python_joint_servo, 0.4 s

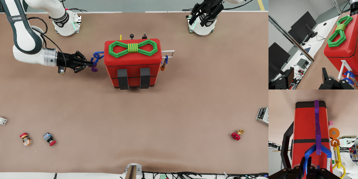R joints 57 1 -48 -141 80 112 42, 431 -233 245, -6 91 -42, -100 -5 2, 8. L joints -33 -57 17 -160 130 191 -74, 341 293 461, 75 -58 -33, -64 -49 -59, 62. Camera 863 31 1039, -33 -2 -94, -1 100 -2
right.servo_j([0.992, 0.013, -0.835, -2.460, 1.395, 1.955, 0.734])
right.gripper.move(0.008)
left.servo_j([-0.584, -0.989, 0.298, -2.784, 2.275, 3.341, -1.289])
left.gripper.move(0.062)

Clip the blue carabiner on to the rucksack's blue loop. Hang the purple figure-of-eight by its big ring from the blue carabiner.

right.servo_j([0.920, 0.214, -0.831, -2.438, 1.563, 1.657, 0.571])
right.gripper.move(0.000)
